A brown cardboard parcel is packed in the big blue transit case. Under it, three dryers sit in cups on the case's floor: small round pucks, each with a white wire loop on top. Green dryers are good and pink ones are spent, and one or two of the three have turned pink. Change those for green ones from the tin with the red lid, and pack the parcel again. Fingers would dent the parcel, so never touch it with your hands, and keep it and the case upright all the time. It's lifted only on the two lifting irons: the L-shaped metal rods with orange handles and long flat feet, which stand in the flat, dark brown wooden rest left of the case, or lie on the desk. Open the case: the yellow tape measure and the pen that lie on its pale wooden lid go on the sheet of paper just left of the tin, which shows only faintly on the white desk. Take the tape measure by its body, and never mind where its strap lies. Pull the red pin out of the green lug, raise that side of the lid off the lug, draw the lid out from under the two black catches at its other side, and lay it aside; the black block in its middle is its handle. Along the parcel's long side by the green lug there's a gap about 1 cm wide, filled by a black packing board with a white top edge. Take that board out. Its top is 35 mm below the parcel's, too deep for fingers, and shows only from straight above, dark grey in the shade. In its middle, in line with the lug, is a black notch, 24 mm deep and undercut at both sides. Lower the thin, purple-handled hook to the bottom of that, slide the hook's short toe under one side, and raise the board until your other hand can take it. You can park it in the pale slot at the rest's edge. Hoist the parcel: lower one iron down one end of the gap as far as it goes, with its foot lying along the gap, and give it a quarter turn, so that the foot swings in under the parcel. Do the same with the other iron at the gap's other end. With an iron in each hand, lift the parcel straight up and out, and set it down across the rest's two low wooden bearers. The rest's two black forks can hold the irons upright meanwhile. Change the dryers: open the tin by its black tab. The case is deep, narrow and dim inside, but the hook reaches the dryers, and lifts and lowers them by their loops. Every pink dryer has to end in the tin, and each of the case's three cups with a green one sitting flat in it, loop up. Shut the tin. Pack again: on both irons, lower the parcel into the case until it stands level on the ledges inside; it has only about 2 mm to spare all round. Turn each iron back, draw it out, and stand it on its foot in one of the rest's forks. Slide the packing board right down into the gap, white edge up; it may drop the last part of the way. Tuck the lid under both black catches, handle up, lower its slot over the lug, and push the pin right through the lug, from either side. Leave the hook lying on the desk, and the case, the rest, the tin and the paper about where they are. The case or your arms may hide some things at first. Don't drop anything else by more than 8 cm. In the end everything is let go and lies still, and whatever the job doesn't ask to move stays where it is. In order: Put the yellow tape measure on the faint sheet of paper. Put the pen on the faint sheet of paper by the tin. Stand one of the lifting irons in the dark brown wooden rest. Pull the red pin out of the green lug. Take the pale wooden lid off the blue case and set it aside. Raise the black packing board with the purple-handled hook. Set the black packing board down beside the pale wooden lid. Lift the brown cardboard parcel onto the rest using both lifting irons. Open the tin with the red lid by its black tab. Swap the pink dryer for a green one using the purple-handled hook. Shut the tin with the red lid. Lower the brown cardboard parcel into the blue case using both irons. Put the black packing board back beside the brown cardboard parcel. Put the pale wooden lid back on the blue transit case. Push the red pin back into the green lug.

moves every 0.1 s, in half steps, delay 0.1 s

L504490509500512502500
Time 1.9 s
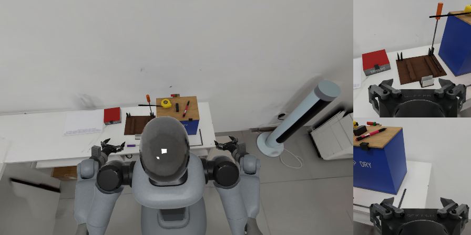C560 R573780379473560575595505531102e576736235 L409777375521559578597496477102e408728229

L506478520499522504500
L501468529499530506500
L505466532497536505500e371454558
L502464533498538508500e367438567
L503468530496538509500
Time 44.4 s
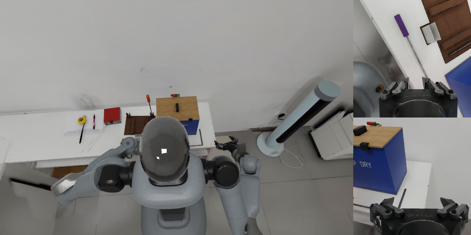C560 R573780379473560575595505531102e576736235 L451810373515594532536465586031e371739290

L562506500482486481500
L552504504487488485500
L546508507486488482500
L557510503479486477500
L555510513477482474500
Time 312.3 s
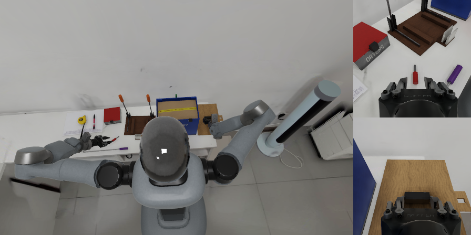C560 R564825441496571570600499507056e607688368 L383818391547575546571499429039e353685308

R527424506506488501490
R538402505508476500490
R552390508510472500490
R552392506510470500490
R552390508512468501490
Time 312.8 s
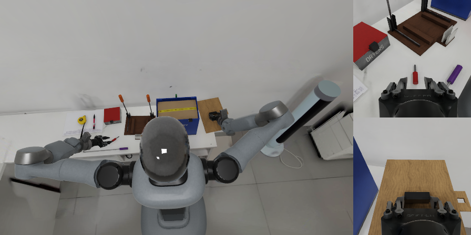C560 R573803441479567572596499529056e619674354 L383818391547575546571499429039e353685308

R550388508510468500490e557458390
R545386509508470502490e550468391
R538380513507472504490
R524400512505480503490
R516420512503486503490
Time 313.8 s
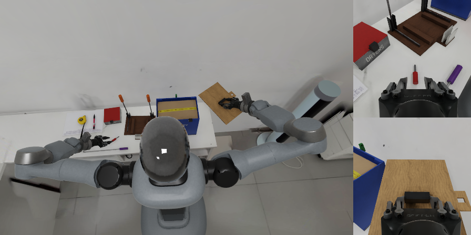C560 R578763440449562560576500565056e630660326 L383818391547575546571499429039e353685308

R463458501505486497490
R447466500507482496490
R433466498507478496490
R424466499507476496490
R453478499505486497490e496498509
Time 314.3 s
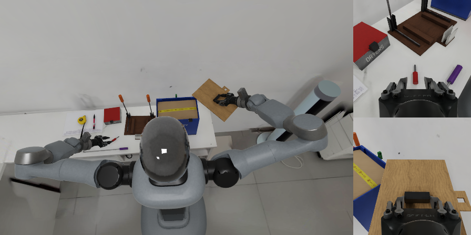C560 R565754439442561554565493576056e627656328 L383818391547575546571499429039e353685308

R451486499502486499490e495500513
R437488497503482497490
R422482498505476495490
R447484498505484497490
R449492496503486497490
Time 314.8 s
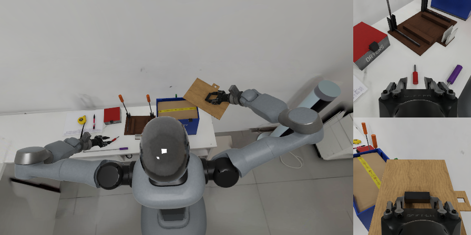C560 R551751438437561547553489584056e624653335 L383818391547575546571499429039e353685308

R437492497501482496490
R421488496501476496490
R451490501502484499490e486498525
R452494501503486497490e486500525
R439494498501482496490
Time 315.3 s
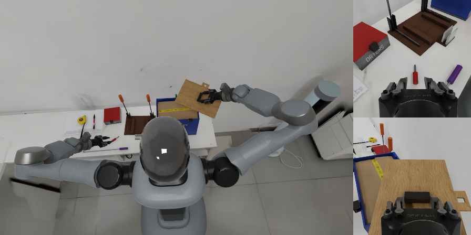C560 R538751437432563538540487591056e618651343 L383818391547575546571499429039e353685308

R423490494501476496490
R451492501501484496490
R452496501501484496490
R437498497499480496490
R423496496499476496490
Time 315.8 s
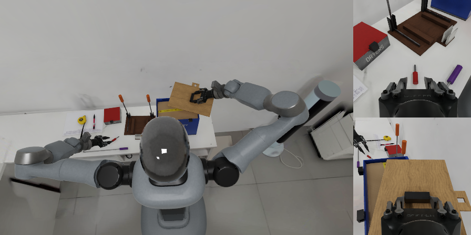C560 R523751435429566525522487597056e611649352 L383818391547575546571499429039e353685308

R451494501500486498490e477504529
R453498499501484496490e477506529
R442504494501478496490
R432502494501476496490
R459500501500486498490
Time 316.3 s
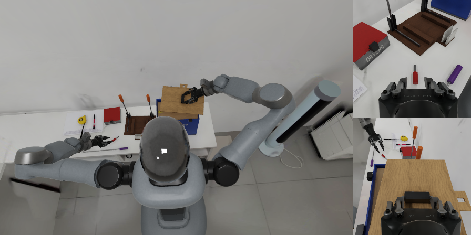C560 R508752433428569512504486599056e603649361 L383818391547575546571499429039e353685308

R471502501500490498490
R472506497501488496490
R473512492500488498490
R483514492500492498490
R493516494499494498490
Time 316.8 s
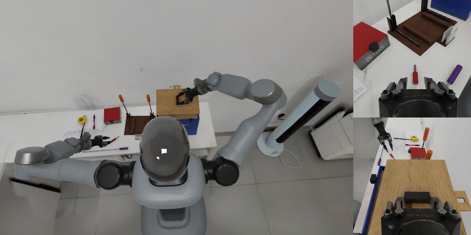C560 R503754431429570506495486599056e597650366 L383818391547575546571499429039e353685308

R493512494
R497510497
R497508497e506510501
R497508495e508510500
R497506497
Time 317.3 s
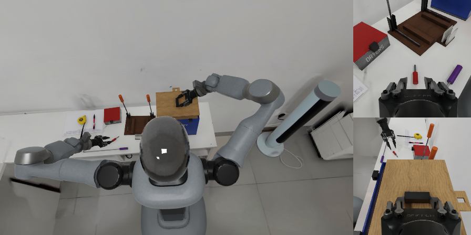C560 R503758430430571504493487599056e596651368 L383818391547575546571499429039e353685308

R497506495
R499504498
hold
hold
hold
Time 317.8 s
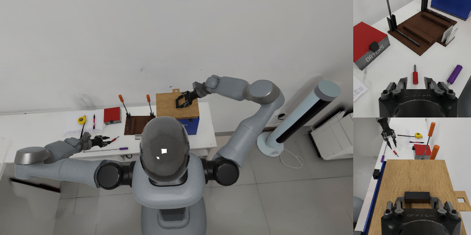C560 R502759429429571504493487599056e597652368 L383818391547575546571499429039e353685308

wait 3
R499502494
R499506487501500502490
R499508477
R502506476
R500502484
R501502488496500499490
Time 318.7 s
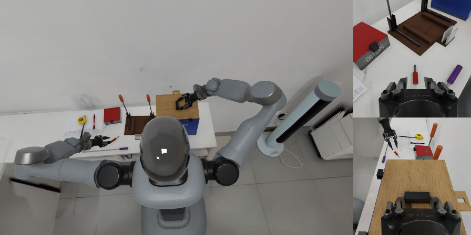C560 R502760426428570505493486599056e599652367 L383818391547575546571499429039e353685308

R501504486
R500504490
R501504494494500499490
R502506499492500498490
R500510502490500500490
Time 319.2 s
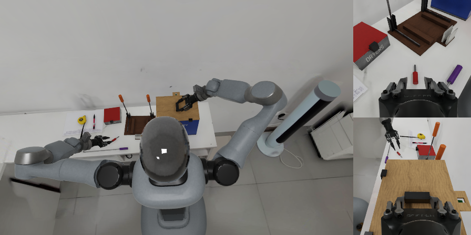C560 R503761424429570502493491599056e599653367 L383818391547575546571499429039e353685308

R497510503488500499490
R499510504490500498490
R497508503492500498490
R498506501
hold
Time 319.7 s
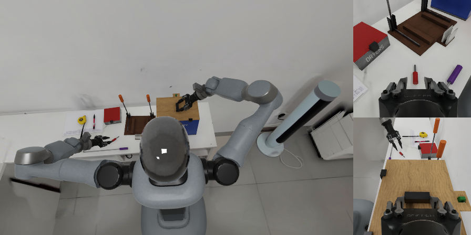C560 R503763424429570496494499600056e596654370 L383818391547575546571499429039e353685308

hold
hold
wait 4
R500500500500500500516 L501510504
R500500500500500500516 L504520507
R500500500500500500514 L504524507
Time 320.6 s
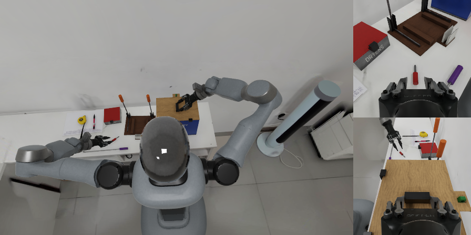C560 R502763424429570496493499600066e596655370 L384820392547575546570499429039e354684311

R502500499500500500505 L503520505
L501516504
L501512504
L501510504
L503510507
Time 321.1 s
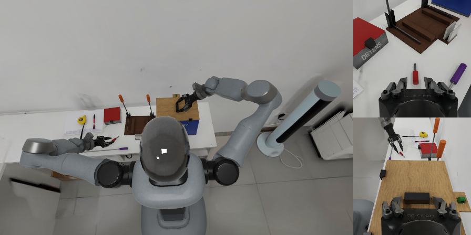C560 R502763424429570496493499600071e596655370 L384824393547575546570499429039e355685319

L503510505
L503508505
L501504504500498502461
L499502504501498502461
L502500500502500500472
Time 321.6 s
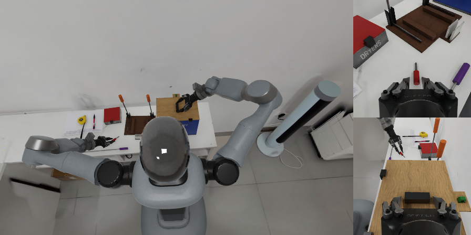C560 R502763424429570496493499600071e596655370 L385826395546576546571500429013e356685322

L501500496500500500487
L500500498498500500487
L499500498498500500487e503498507
hold
hold
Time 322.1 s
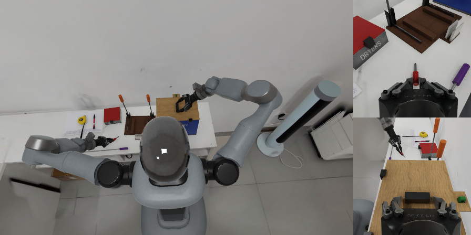C560 R502763424429570496493499600071e596654369 L385826394546576546571499429013e356685321

hold
hold
R508482500 L502478500
R516464502 L502454500
R521452505 L513442505503504495490
R521452505 L523444507504510493490
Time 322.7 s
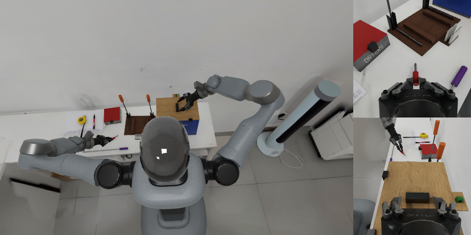C560 R505757424429571496493499600071e598653367 L385818394548575545570499428013e354683315

R514472503 L530448513504512493490
R503492503 L535452518504512493490
L545456519504514493490
L552454525504516493490
L555452527504516493490
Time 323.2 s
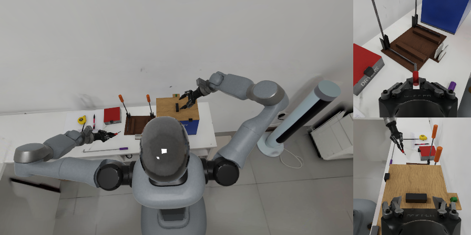C560 R507753425429570496493498600071e599650365 L395807398557571540560497420013e354682311

L540464524503512495490
L541468520503512495490
L548464522503514495490
L555456527503516495490
L541468518503510495490
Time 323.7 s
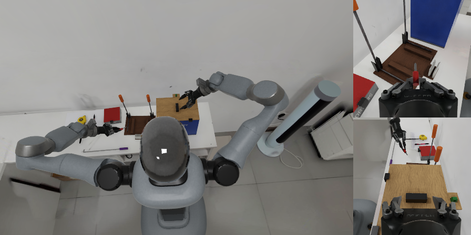C560 R507753425429570496493499600071e599650365 L406797404565567534550496413013e355679317

L541468520503510497490
L549464520500512498490
L559450530500514498490
L541466518500510498490
L537466517502508500490
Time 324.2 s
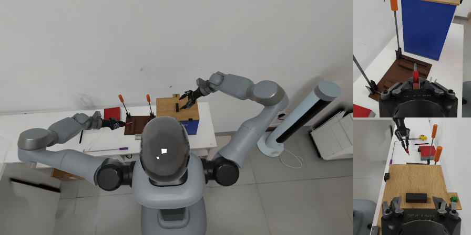C560 R507753425429570496493499600071e599650365 L417788409570566529541496409013e357675323

L543460518500510500490
L556448525500512500490
L539464517500508502490
L540464515500508502490
L545458517500508502490
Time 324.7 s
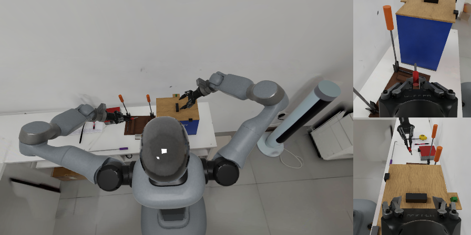C560 R507753425429570496493499600071e599650365 L427779413570567523535496406013e360670328

L554444523501510502490e512480519
L538462513500508500490
L540464514500506500490
L545462517500506502490
L559448522502510500490
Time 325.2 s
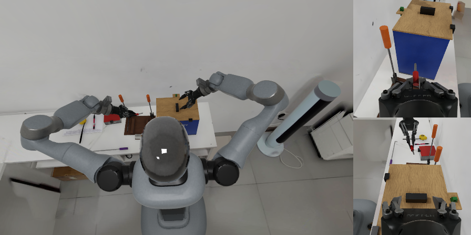C560 R507753425429570496493499600071e599650365 L438768418571568518529496404013e363665333

L540464514502508500490
L538470515502506500490
L549464518500508500490
L560456524502510500490
L539470517
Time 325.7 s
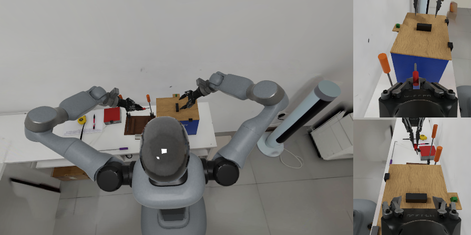C560 R507753425429570496493499600071e599650365 L451758423572568514521497402013e368660340

L537478519500506500490
L548474530500508498490
L559468539502508499490
L537480527
L536490531502504500490
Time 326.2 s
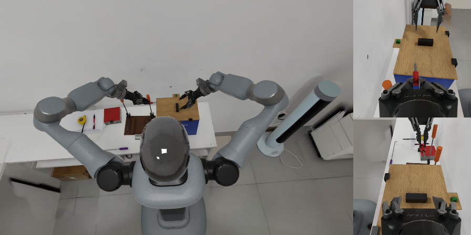C560 R507753425429570496493499600071e599650365 L462752429573568510516498401013e376657350

L543496543500506500490
L554492552502508500490
L532494540
L530504540502504499490
L538516548
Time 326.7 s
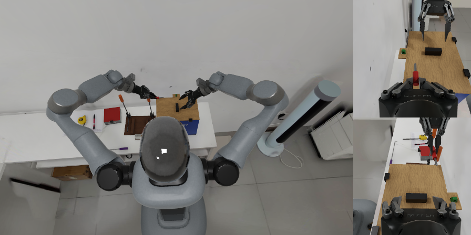C560 R507753425429570496493499600071e599650365 L472752439573568507511499401013e386658360

L547520554500504500490
L530510540
L524512530
L525516524502502500490
L522512513
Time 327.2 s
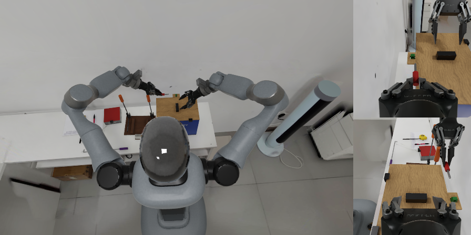C560 R507753425429570496493499600071e599650365 L481757448573568505508499400013e395663369

L518510510
L519514508
L523516506
L513508505
L511504505
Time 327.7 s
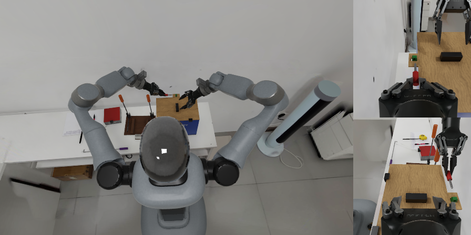C560 R507753425429570496493499600071e599650365 L485760449573568505508499400013e399665372

L512506503
L514506501
L512506501
L512504503
L512506503
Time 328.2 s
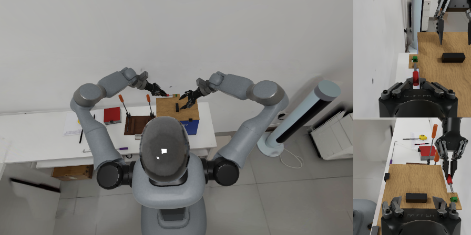C560 R507753425429570496493499600071e599650365 L487762450573568505508499400013e400666373

L510506502
L506502501
hold
L504498501
L504498501
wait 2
L506500499
L510500500
